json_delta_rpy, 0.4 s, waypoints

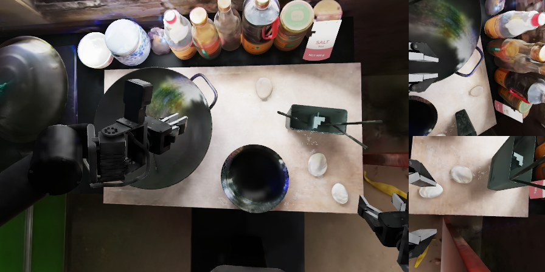R 162 -311 143, 46 4 -88, 9 -100 0, 68. L 348 170 218, 38 -39 -84, -35 -90 25, 19. Camera 280 12 871, 5 14 -99, 1 -99 -14

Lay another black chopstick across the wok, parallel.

{"right": {"position": {"x": 0.0, "y": 0.2, "z": 0.0}, "rotation": {"roll": 0.0, "pitch": 0.0, "yaw": 0.1}}, "left": {"position": {"x": -36.5, "y": -77.9, "z": 14.5}, "rotation": {"roll": -3.8, "pitch": -19.5, "yaw": -15.0}, "grip": 0.19}}
